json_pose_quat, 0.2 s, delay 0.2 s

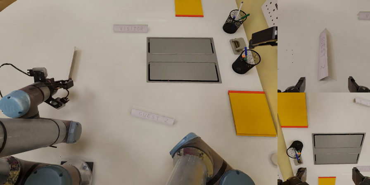R 374 -332 412, 46 3 -89, 0 100 4, 88. L 428 390 77, 67 -1 -75, -1 -100 0, 83. Camera 76 2 765, 39 2 -92, 2 -100 -1
{"right": {"position": [0.374, -0.332, 0.412], "rotation": [0.238, 0.005, 0.971, 0.017], "gripper": 0.088}, "left": {"position": [0.428, 0.390, 0.077], "rotation": [0.002, 0.934, -0.002, 0.356], "gripper": 0.083}}

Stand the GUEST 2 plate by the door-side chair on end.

{"left": {"position": [0.446, 0.387, 0.062], "rotation": [0.000, 0.912, 0.000, 0.409], "gripper": 0.082}}
